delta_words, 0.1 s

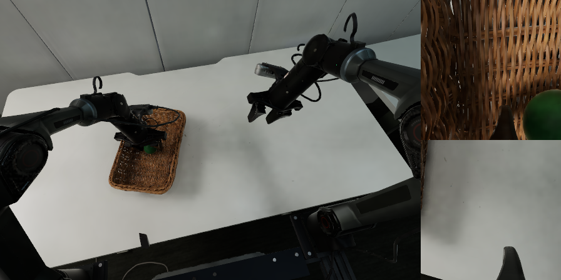R 142 499 340, -39 92 -7, 91 39 14, 55. L -197 630 314, 21 98 -2, 97 -21 -11, 62. Camera 683, 0 88 47, 100 0 0

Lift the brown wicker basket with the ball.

R right 0 close 1 L left 5 up 40 near 1 tipaway 0 open 1
